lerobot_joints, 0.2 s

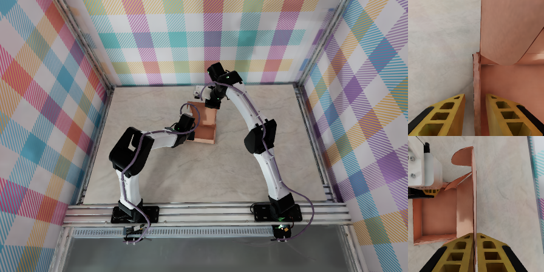R joints 28 142 153 -77 -12 -54, 478 -17 169, 24 37 -89, 97 -15 20, 1. L joints -33 112 61 -1 -16 -18, 414 93 32, 64 -9 -76, -15 -99 -2, 24. Camera -162 0 963, 50 0 -86, -1 -100 -1
{"right_j1.pos": 27.8, "right_j2.pos": 142.4, "right_j3.pos": 153.1, "right_j4.pos": -76.7, "right_j5.pos": -12.1, "right_j6.pos": -53.9, "right_grip.pos": 1, "left_j1.pos": -32.7, "left_j2.pos": 111.5, "left_j3.pos": 61.0, "left_j4.pos": -1.4, "left_j5.pos": -15.9, "left_j6.pos": -18.5, "left_grip.pos": 26}

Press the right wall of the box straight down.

{"right_j1.pos": 27.8, "right_j2.pos": 142.4, "right_j3.pos": 153.1, "right_j4.pos": -76.7, "right_j5.pos": -12.1, "right_j6.pos": -53.8, "right_grip.pos": 0, "left_j1.pos": -32.7, "left_j2.pos": 111.1, "left_j3.pos": 61.0, "left_j4.pos": -1.2, "left_j5.pos": -15.8, "left_j6.pos": -18.6, "left_grip.pos": 26}
